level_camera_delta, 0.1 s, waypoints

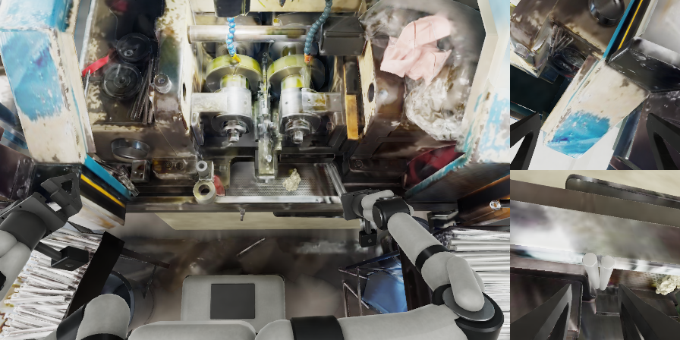R 274 984 251, -6 93 36, -98 1 -18, 39. L -352 609 172, -1 63 77, -84 41 -35, 89. Camera 1080, 0 94 33, 100 0 0

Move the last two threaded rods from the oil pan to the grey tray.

R497526504501499500501
